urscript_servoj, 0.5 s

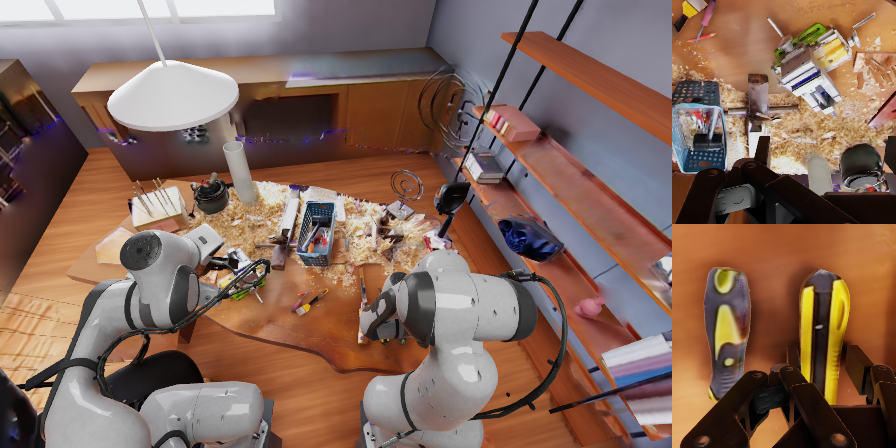R joints -16 6 13 -167 -10 173 6, 325 -240 16, -2 0 -100, 1 100 0, 44. L joints 4 -63 6 -162 3 126 5, 343 290 397, 47 0 -88, -1 100 0, 89. Camera -96 -28 1114, 64 -2 -76, 1 -100 3
servoj([-0.2826, 0.1085, 0.2290, -2.9200, -0.1753, 3.0118, 0.1053]) # right
rq_move(129) # right
servoj([0.0623, -1.1078, 0.1120, -2.8216, 0.0448, 2.1955, 0.0921]) # left
rq_move(0) # left

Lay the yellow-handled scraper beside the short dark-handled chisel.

servoj([-0.1251, -0.1655, 0.3166, -2.9093, 0.2178, 2.7789, -0.6023]) # right
rq_move(132) # right
